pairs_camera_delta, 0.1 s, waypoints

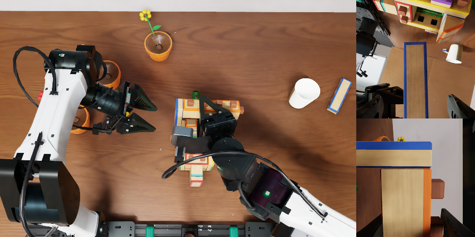R 58 -24 673, -32 -76 57, 5 -61 -79, 43. L -64 -2 706, 83 34 45, 1 -81 59, 56. Camera 901, 0 -34 -94

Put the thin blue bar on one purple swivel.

R: position x=+0 y=-2 z=-5 rotation rx=+0.1 ry=-0.2 rz=+0.0 grip=-43 | L: position x=+1 y=+0 z=+2 rotation rx=+0.0 ry=+0.2 rz=+0.2 grip=-1
